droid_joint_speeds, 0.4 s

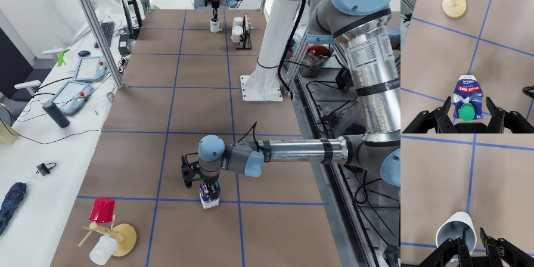R joints 71 -116 93 -49 131 22, 301 -819 78, 0 -1 -100, 8 -100 1, 38. L joints -81 -70 -106 -105 -135 -29, 363 788 185, 0 0 -100, 27 -96 0, 87. Camera 382 1106 1008, 2 -58 -82, -100 -2 -1

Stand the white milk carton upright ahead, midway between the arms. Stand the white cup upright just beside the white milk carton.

[0.00, 0.00, 0.00, 0.00, 0.00, 0.00, 0.57, 0.00, 0.00, 0.00, 0.00, 0.00, 0.00, 0.00]
